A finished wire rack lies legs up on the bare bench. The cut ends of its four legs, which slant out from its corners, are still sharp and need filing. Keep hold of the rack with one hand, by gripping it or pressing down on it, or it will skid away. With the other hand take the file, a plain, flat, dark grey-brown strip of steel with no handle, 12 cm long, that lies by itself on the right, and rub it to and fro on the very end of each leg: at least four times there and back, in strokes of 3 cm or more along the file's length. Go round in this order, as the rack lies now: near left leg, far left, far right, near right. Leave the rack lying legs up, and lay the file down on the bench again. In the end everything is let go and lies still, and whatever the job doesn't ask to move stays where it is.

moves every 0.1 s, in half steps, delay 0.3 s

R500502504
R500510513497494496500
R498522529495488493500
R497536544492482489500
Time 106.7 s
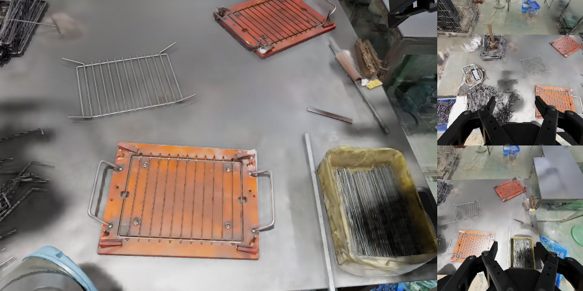C554 R572574359498588548600499506088 L403576346498588548600498508088

R497548557491476486500
R501562566489470483500
R506576575485466481500
R511592578482464482500
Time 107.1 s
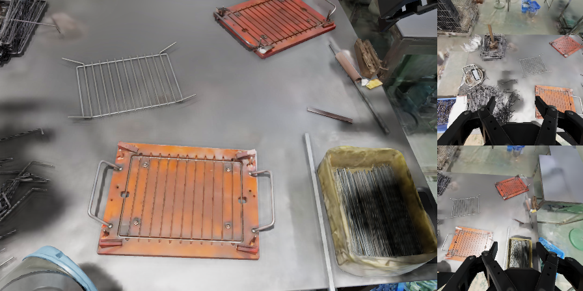C554 R571580366499590544598493517088 L403576346498588548600498508088

R515602583482460484500
R523614580482456486500
R529626578481454488500
R535634571481454490500
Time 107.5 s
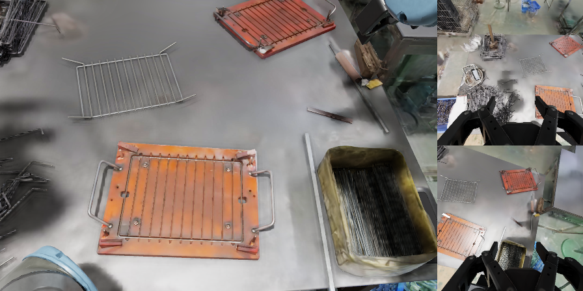C554 R573596380500594534590485540088 L403576346498588548600498508088

R540642562481454490500
R544642555481456492500
R545644544482456495500
R546640533482460500500
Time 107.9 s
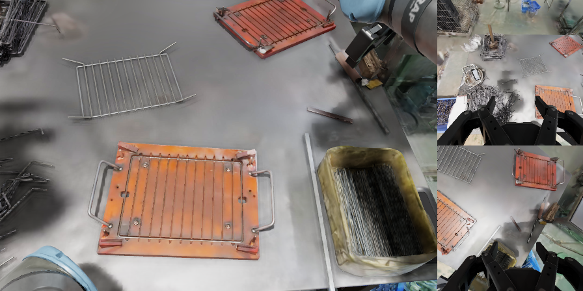C554 R579621393499598521573486567088 L403576346498588548600498508088

R544632523486462501500
R541620517487466502500
R537606508490470502500
R530588502490476502500
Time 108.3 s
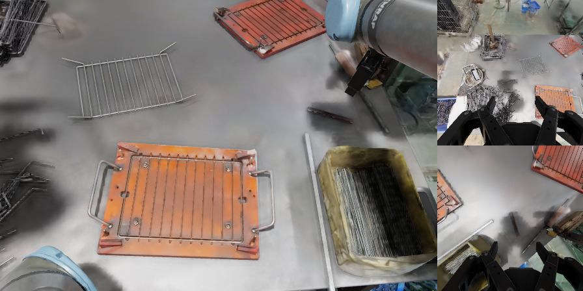C554 R587647399496599510553494585088 L403576346498588548600498508088

R523564503495482502500
R513540500496490503500
R508516502
hold
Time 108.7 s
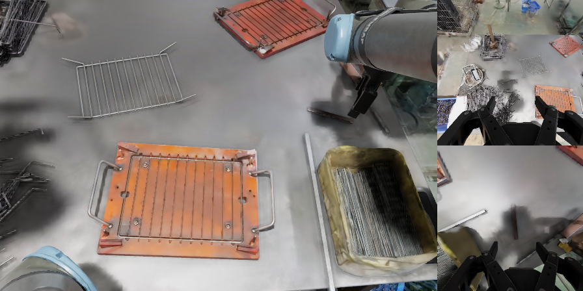C554 R593664400494600503538500593088 L403576346498588548600498508088

hold
hold
hold
L498502504
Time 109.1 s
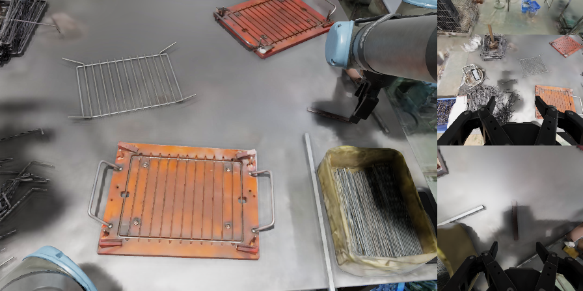C554 R594666400493600502536500593088 L402576346498588548600498508088

L493508512
L485518528497498501500
L478530545
L476542562496496503500
L478552576498496504500
L485564589497494505500
L493576600497494505500
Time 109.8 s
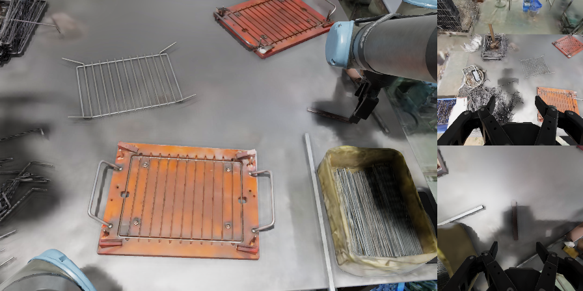C554 R594666400493600502536500593088 L399580353497588547600499510088

L505588611499494506500
L520598617502494505500
L540606618503492506500
L557614616504492505500
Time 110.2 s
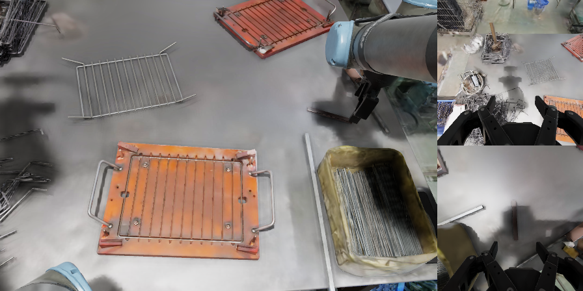C554 R594666400493600502536500593088 L397594371491589545599503513088

L574620609506492505500
L588624598509492505500
L604626586512492504500
L612624570512492502500
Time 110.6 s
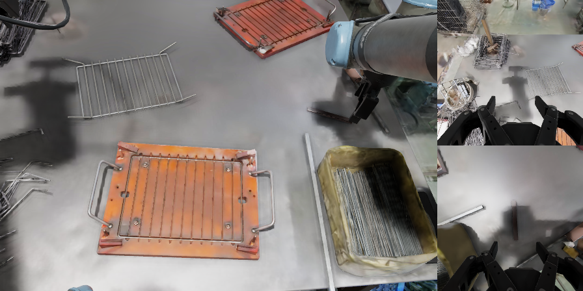C554 R594666400493600502536500593088 L406614393486587548598506518088

L617620553512492502500
L618616537513492500500
L613606521513494500500
L606596509514494499500
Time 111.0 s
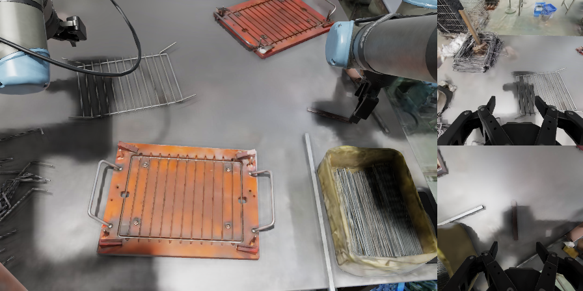C554 R594666400493600502536500593088 L426636407481582554597506524088

L597584497513494498500
L583572492511496497500
L567558488508496497500
L549544489505498498500
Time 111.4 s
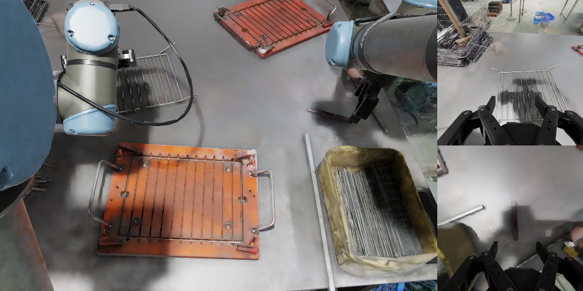C554 R594666400493600502536500593088 L446654410480577560596503529088

L530526491
L512512495
L503504499
hold
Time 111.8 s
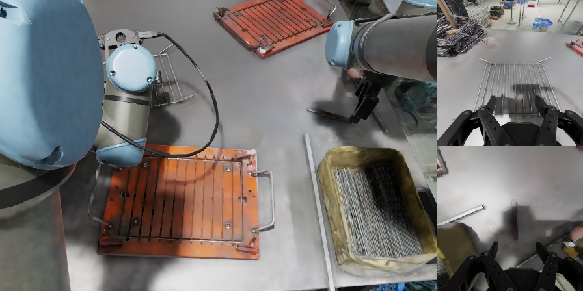C554 R594666400493600502536500593088 L456662408480575563595501530088

hold
hold
hold
R497506501505498512460 L500508500502500501464
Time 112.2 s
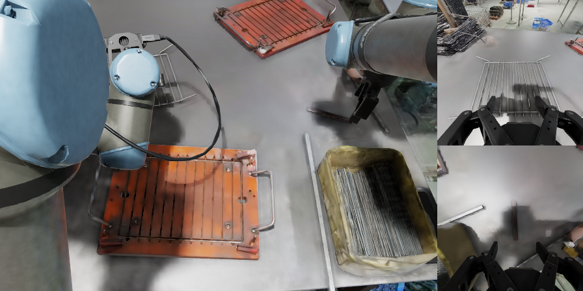C554 R594666400493600502536500593088 L457663408480575563595501530088

R497512501508496524460 L501516498502500501464
R498518499510494532460 L502524496500500500465
R498518499510496532463 L502524496498500499481
R498518499512496533480 L504524497
R498518499512496533487 L502524496
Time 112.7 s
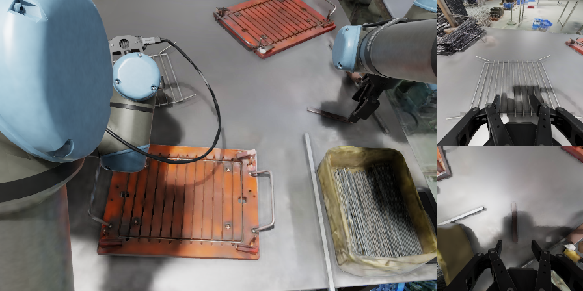C554 R594667401481598506534501594055 L457665408479574564595501530056

R498518499512494533500 L502524496
R498518499510496532500 L502524496
R498516499507498522500 L502520496
R498514499503500508500 L502518496
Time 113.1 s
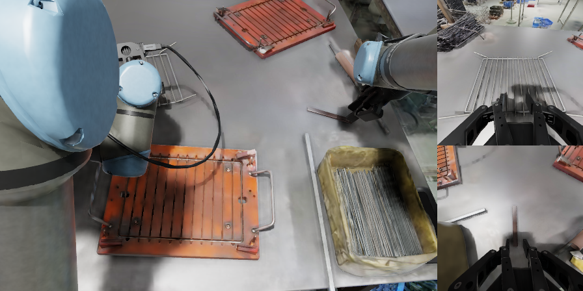C554 R593670401461591513531500595034 L457669407480575563595500530052

R498512499 L501512498
R499512497 L501510498
R498508499 L500506500
R498504499
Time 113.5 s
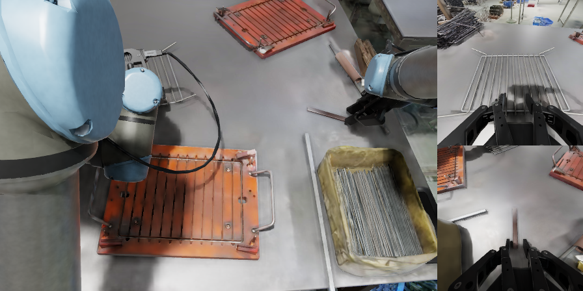C554 R593673401452587515531500595034 L457672407480575563595500530052

R498502499500498500466 L500502500500498500460
R498502499500498500466 L500500500500498500460
R498502499500500500466 L501500498500500500460
R498500499500500500483 L501500498500500500460
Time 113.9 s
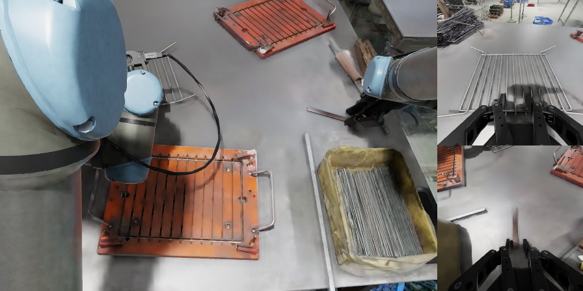C554 R593674401452587515531500595034 L457673407480575563595501530051

R498500499500500500488 L501500498500500500460
R499500497500500500488 L500500500500500500460
R499500497498500499488
hold
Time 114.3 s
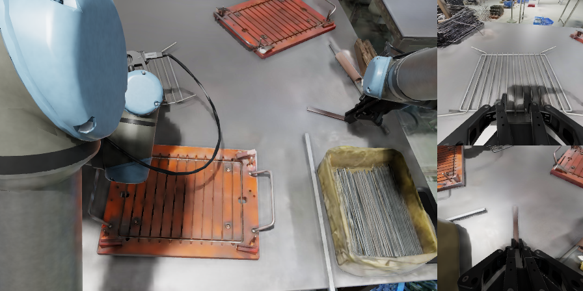C554 R593674401452587515530500595012 L457673407479575563595500531044

hold
hold
hold
R498492499
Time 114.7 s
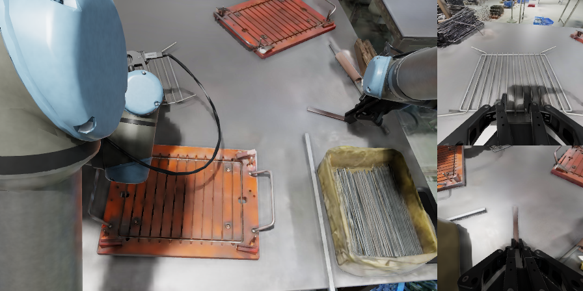C554 R593674401453587515530500595012 L457673407479575563595500531044

R498486499
R499482502
R499482502
R499484502
R499486502
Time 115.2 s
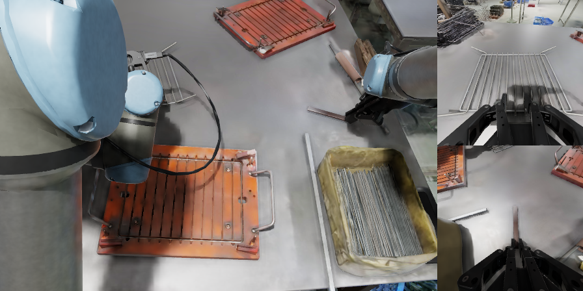C554 R593672401453587514530500595012 L457673407479575563595500531044

R499488502
R501488503
R499488502
R501488503
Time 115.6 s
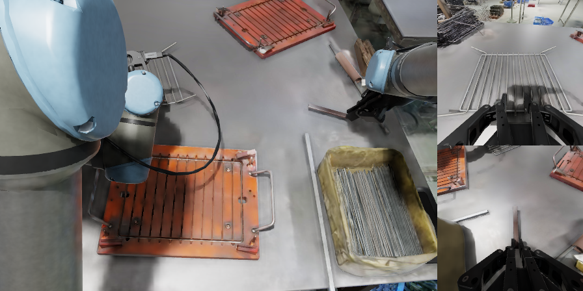C554 R593670401453587514530500595012 L457673407479575563595500531044

R500490500
R501492503
R500492500
R500492500
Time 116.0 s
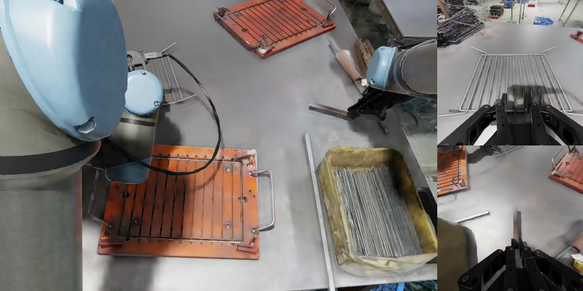C554 R593668401453587514530500595012 L457673407479575563595500531044

R500492500
R500494500
R501492503
R501492503
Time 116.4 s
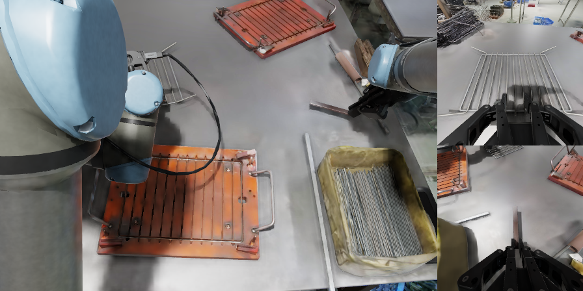C554 R593667401453587515530500595012 L457673407479575563595500531044

R501492503
R500492500
R500492500
R499492502
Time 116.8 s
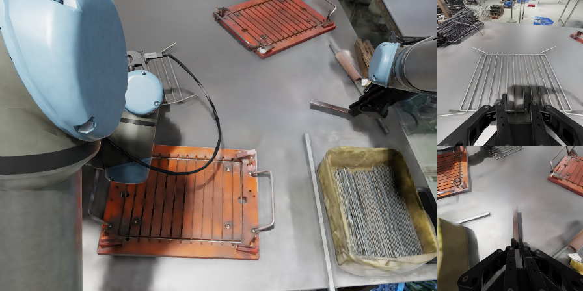C554 R593666401453587514530500595012 L457673407479575563595500531044

R501496503
hold
hold
hold
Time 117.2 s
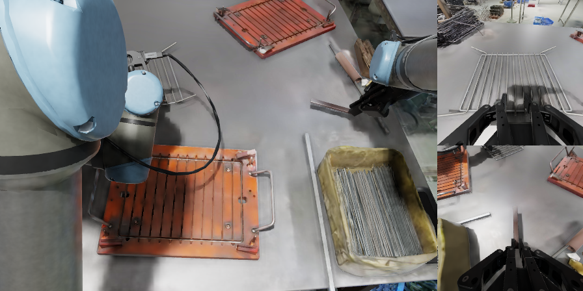C554 R593665401453587514530500595012 L457673407479575563595500531044

hold
R489498508500496500490
R460496533500486500490
R411494566500472500490
R359492595500456500490
R308490607501444498490
